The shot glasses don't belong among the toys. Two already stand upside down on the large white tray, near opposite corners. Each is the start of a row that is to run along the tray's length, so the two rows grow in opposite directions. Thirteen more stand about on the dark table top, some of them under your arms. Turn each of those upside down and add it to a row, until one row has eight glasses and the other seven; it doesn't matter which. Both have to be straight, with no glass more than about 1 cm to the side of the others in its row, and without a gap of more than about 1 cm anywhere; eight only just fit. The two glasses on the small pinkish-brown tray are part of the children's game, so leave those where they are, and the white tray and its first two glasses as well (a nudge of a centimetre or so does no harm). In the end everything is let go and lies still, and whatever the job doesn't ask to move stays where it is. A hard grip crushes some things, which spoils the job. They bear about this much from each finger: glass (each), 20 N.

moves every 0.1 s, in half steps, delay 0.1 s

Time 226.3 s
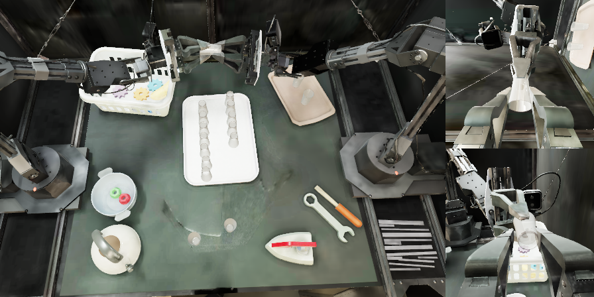C566 R493647384402482510511499599027 L491647385593500536500600500032

R500500498500500500490
R500500498500500500490
R500500498500500500495
R500502500500500498495
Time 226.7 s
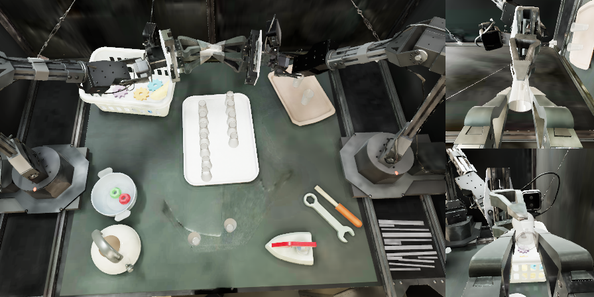C566 R493647384402482510511499599026 L491647385593500536500600500032

R502500500500500500495
R500500500500500500505
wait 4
R500500498 L498502498500500500520
R502500498 L498502500500500500520
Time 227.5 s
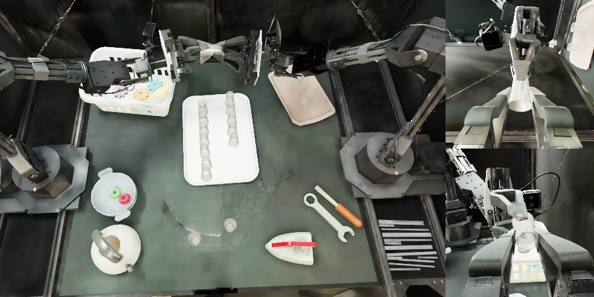C566 R492647384402482510510499599026 L491647385593500536500600500039

R526500499494504496500 L480502501500502508512
R550504498490508490500 L462502502501504516500
R558502501481510481500 L458500504505510526500
R556502508473510473500 L466500500507516532500
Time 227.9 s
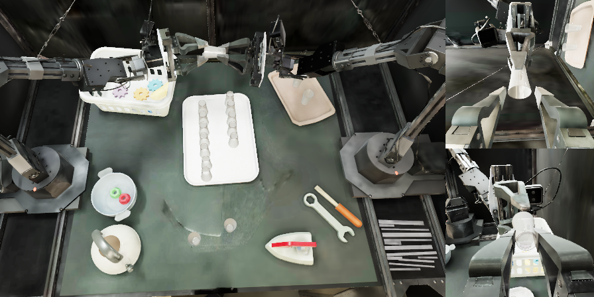C566 R497647382401488512512504599026 L487648385594507533492600500051

R559506513471506467500 L474500491510522534500
R565510513474502463500 L481492483515526533500
R573512515476502461500 L479492473517528531500
R577512515480502459500 L479494467517528531500
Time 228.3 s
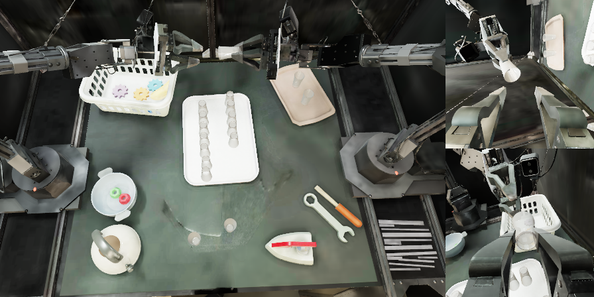C566 R507647382401511513515521597026 L484649381595526518473596507051

R575512513482504459500 L478490455519526531500
R571508513486508459500 L478492447521524531500
R558506511490514464500 L483492433521520531500
R546508506493516468500 L489490421521516529500
